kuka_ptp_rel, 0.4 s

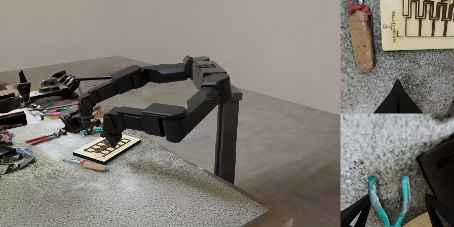R joints -80 15 103 -35 -96 2 73, 742 -181 18, 1 0 -100, 40 -92 0, 82. L joints 78 -52 -86 93 96 2 -70, 581 225 102, 6 -32 -94, -60 -77 23, 0. Torso joints 20. Base. Camera 503 1673 775, -11 -93 -34, -99 12 0

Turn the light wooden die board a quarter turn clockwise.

R: PTP_REL {A1 0.00, A2 -0.64, A3 0.00, A4 0.20, A5 0.00, A6 0.20, A7 -0.08}
R: GRIP(82.2)
L: GRIP(0.1)
